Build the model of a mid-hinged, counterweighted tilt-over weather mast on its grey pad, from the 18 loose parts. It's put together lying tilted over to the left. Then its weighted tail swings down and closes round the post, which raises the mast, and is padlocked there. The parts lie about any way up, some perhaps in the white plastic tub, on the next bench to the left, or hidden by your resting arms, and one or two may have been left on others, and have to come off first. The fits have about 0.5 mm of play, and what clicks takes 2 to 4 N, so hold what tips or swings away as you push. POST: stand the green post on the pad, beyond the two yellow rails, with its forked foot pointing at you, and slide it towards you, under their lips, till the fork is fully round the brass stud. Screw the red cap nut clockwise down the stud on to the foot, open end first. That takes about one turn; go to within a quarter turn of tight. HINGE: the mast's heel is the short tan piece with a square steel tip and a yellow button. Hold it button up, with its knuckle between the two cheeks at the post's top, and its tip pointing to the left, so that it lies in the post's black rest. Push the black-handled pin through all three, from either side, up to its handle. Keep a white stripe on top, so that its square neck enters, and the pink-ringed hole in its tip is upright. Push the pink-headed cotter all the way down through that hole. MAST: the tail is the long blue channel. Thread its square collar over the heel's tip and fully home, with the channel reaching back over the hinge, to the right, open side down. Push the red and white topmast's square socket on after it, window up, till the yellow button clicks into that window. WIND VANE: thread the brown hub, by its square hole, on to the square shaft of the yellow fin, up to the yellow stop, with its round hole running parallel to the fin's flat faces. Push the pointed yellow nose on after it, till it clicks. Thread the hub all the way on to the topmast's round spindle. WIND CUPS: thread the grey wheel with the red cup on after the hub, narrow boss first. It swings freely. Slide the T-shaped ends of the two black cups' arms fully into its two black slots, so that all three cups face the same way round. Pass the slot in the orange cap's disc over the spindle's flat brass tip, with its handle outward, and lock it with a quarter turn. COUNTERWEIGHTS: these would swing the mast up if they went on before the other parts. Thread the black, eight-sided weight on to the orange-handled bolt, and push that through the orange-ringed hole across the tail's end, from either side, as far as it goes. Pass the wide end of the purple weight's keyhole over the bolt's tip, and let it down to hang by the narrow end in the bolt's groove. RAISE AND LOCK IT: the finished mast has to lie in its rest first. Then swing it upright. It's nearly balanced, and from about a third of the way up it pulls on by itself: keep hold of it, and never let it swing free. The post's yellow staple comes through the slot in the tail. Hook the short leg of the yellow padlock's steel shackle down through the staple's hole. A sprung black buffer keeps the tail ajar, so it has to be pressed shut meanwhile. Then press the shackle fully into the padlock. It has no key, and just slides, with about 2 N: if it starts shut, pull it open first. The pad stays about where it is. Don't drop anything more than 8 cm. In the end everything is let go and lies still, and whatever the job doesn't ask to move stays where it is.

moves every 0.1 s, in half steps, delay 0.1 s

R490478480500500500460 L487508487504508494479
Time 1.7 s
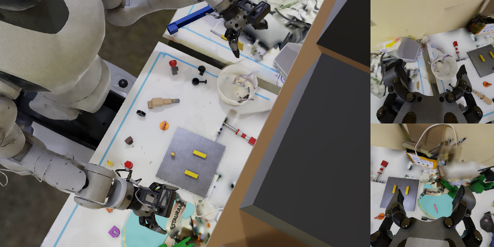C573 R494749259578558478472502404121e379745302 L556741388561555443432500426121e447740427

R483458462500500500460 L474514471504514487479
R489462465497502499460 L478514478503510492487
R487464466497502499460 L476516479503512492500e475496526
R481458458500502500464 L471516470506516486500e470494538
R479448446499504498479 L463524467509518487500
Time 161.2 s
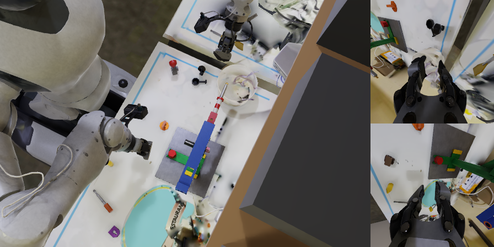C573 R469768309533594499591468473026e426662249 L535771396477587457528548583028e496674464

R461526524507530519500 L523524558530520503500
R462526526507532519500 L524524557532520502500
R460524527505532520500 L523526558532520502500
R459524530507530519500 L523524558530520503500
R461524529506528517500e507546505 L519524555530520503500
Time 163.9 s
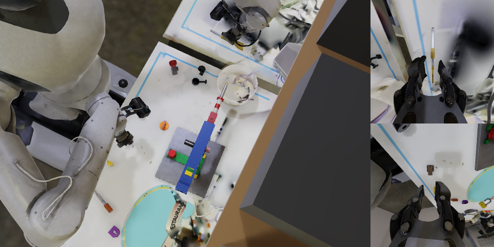C573 R448780322499600501564501423026e432683253 L545790427469592523559500581028e510678437

L488528504
L491522505
L493518504
L493516504
L494514501
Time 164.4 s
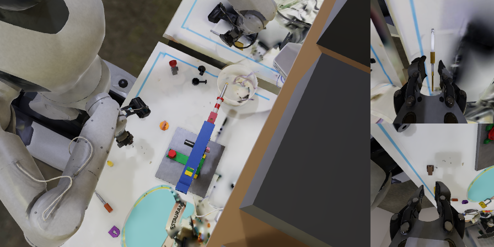C573 R448780322499600501564501423026e432683253 L543795428469592523559500581028e510681436

L496510500
L496510502
L495512503
L494512501
L496506500498500501472
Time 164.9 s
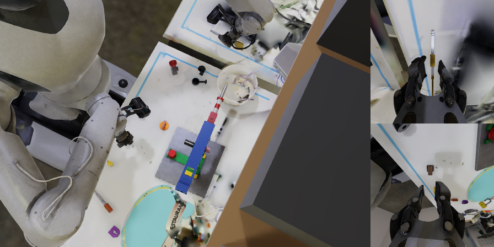C573 R448780322499600501564501423026e432683253 L542798429469592523559500581028e510682436

L497502499498498501472
L500502500500498500484
L500502500500500500489
L498502501500500500489
L498502501500500500489
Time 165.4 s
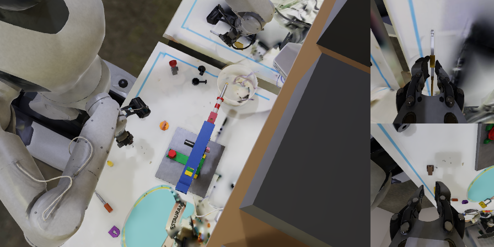C573 R448780322499600501564501423026e432683253 L542798429469593522559500581012e510683436

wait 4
R502522499
R502542499
R498532501
R496528502
R499530503500500500500
R496528502
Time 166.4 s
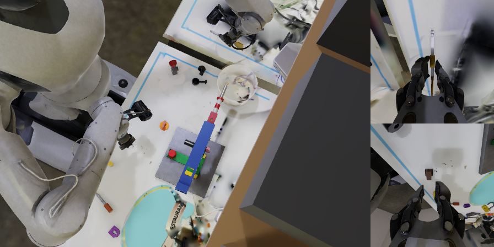C573 R448787322499600501563501422026e432687254 L542798429469593522559500581012e510683436

R499522503
R501520502
R499516503
R499514503
R500510504
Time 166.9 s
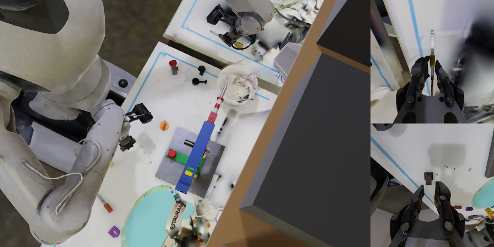C573 R448792322499600500562501422026e433690255 L542798429469593522559500581012e510683436

R499510503
R499512503
R499512503
R499506503500498500474
R499502503500498500474
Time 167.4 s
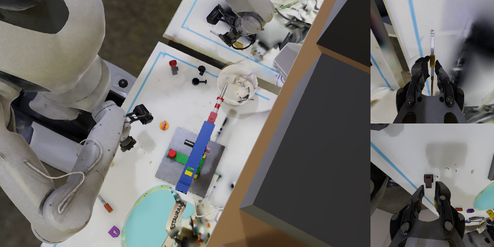C573 R448794322499600500562501422020e433691256 L542798429469593522559500581012e510683436

R499502503500498500486
R499502503500498500488
R499500503500498500488
R501500502500498500488
hold
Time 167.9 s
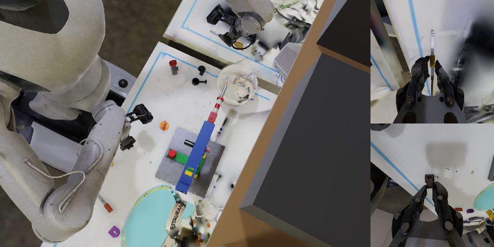C573 R448794322499600500563501422013e433691255 L542798429469593522559500581012e510682437

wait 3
R500474500 L498470496
R500448500 L499442494498500501490
R512420496501508497490 L503424462485494501490
R521406492501516497490 L501426432474488502490
R528398488501522497490 L500430411466484504490
R529396487500524496490 L500434406464484505490
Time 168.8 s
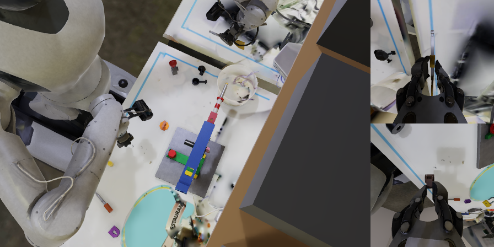C573 R449778321498600500558502418013e431683252 L540785420466594508554512583012e509674443

R535398489500524496490 L497436410465486506490
R534402492501522497490 L494438409466486504490
R540436500500514496490 L491448420468486503490
R542468508500506496490 L485458431471488504490
R533486512e522478516 L486468446478490505490
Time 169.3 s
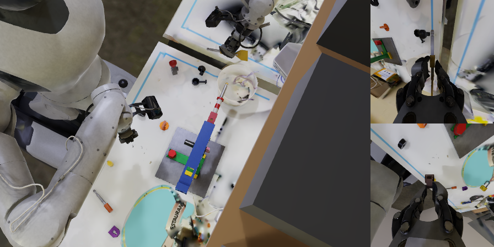C573 R457758320499600500543501410013e428674249 L538771398463590476541539582012e506670449

R520492508e514476511 L481470445478490505490
R509496500 L474472439475488504490
L476478452477490503490
L471482452478490505490
L466480446473488505490
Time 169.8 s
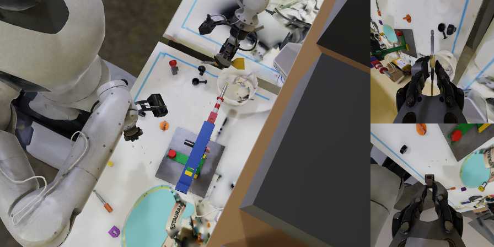C573 R460757321499600500542500409013e431671251 L532765383464581454532557576012e503670455

L468482454478492505490
L465486457479492504490
Re501486502 L461484446475490504490
Re501484502 L462488456479492506490
L461490459478490505490e487520518
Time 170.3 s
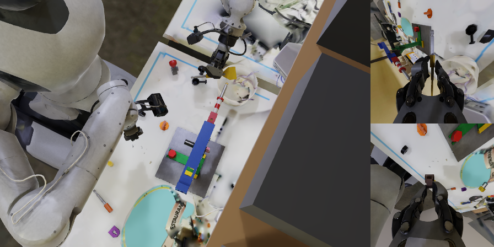C573 R460757321500600501542501409013e431670252 L523761370466568435523573564012e500672459

L455490451473488505490e485522519
L457492459479492506490
L457494459480492505490
L455492451475488504490
L453496461478490505490
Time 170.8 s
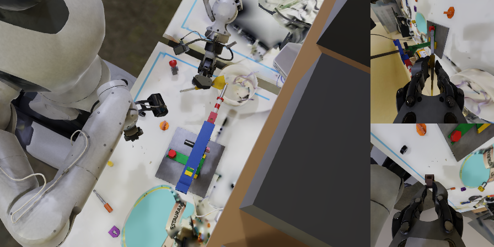C573 R460757321500600500542500409013e432669252 L513759359472551419515586549012e498677462

L452498462479492506490
L448498455476490505490
L451500460479492506490
Re501486502 L450500463479492506490
Re501486502 L448498455476490505490
